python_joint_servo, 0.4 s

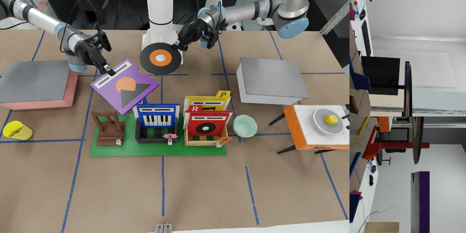R joints 22 -80 102 14 61 -74, 452 -177 321, 71 70 0, 0 0 100, 10. L joints -1 -111 -103 -193 -45 -89, 317 58 318, 71 -71 1, 1 2 100, 4. Camera 853 14 801, -42 6 -91, 5 100 4
right.servo_j([0.378, -1.402, 1.774, 0.242, 1.056, -1.294])
right.gripper.move(0.010)
left.servo_j([-0.013, -1.938, -1.804, -3.372, -0.779, -1.557])
left.gripper.move(0.004)

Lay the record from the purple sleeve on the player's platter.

right.servo_j([0.431, -1.466, 1.911, -0.072, 1.084, -1.078])
right.gripper.move(0.000)
left.servo_j([-0.020, -1.873, -1.824, -3.413, -0.687, -1.563])
left.gripper.move(0.000)
